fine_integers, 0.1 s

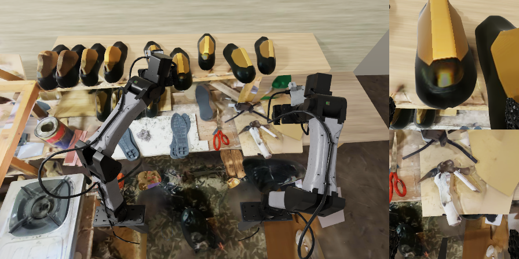R 275 -351 311, 49 0 -87, 1 -100 1, 94. L 471 121 350, 87 8 -49, 9 -100 1, 94. Camera -162 -3 952, 52 -1 -85, -3 -100 0
27484,-35101,31093,30299,245,7989,9400,47146,12058,35028,-26738,-1290,-15679,9351

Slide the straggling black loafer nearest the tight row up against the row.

27483,-35098,31096,30300,245,7990,9400,46614,12472,34484,-26823,-1223,-15126,9400
